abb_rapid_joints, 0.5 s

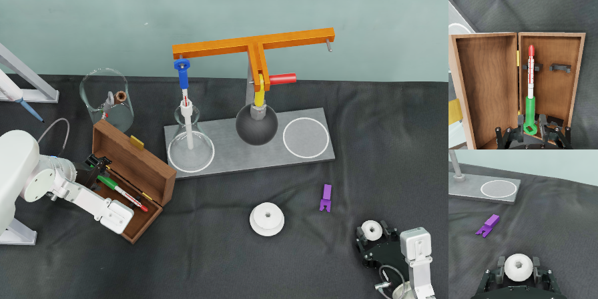R joints 1 45 -33 -85 42 -3 -2, 506 -239 19, 88 31 -37, 34 -94 1, 39. L joints -64 49 82 -67 13 -15 -48, 562 287 56, 36 -24 -90, -76 49 -43, 23. Camera 106 15 1126, 45 3 -89, 7 -100 0
T_ROB_R: MoveAbsJ [1.0,44.6,-33.4,-85.3,41.7,-2.7,-1.5], vmax, fine, tool0;
T_ROB_R: g_MoveTo 39.2;
T_ROB_L: MoveAbsJ [-63.9,48.9,82.1,-66.6,12.9,-14.8,-48.1], vmax, fine, tool0;
T_ROB_L: g_MoveTo 23.0;

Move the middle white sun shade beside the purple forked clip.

T_ROB_R: MoveAbsJ [1.1,44.6,-33.4,-85.0,41.8,-3.0,-0.9], vmax, fine, tool0;
T_ROB_R: g_MoveTo 53.9;
T_ROB_L: g_MoveTo 22.7;
